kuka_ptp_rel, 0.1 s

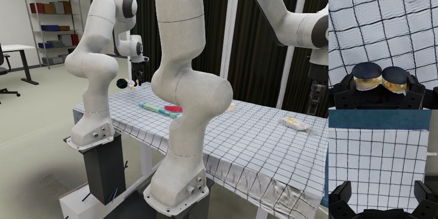R joints -5 -13 -32 -139 -9 128 10, 371 -524 235, 0 0 -100, -100 -9 0, 85. L joints 13 26 17 -115 -11 139 7, 529 549 94, -1 0 -100, -26 -97 0, 62. Camera -482 -571 520, 70 60 -39, 65 -76 0

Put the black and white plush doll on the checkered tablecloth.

R: GRIP(85.0)
L: PTP_REL {A1 0.05, A2 -0.03, A3 -0.01, A4 -0.02, A5 -0.01, A6 -0.01, A7 0.06}
L: GRIP(21.4)
